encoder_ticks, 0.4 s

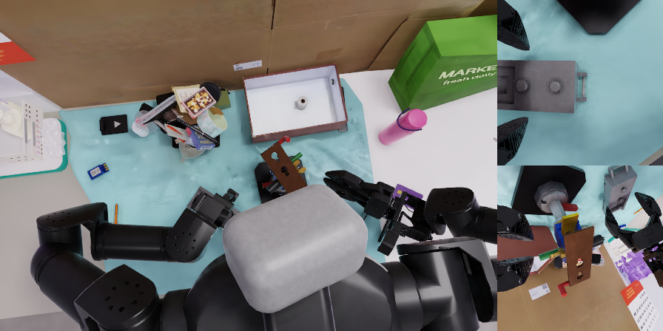R joints 3 -92 63 -121 32 -15 -40, 233 -182 158, 55 80 -24, 49 -8 87, 21. L joints -43 50 -105 -143 -56 61 -83, 174 115 50, -2 -3 -100, -78 63 0, 88. Camera 139 44 1116, 16 -2 -99, -12 -99 0
2083,1007,2770,675,2408,1875,1593,21,1554,2613,858,425,1410,2745,1105,88

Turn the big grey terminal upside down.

2083,1007,2770,675,2408,1875,1593,22,1586,2595,858,481,1437,2726,1164,84
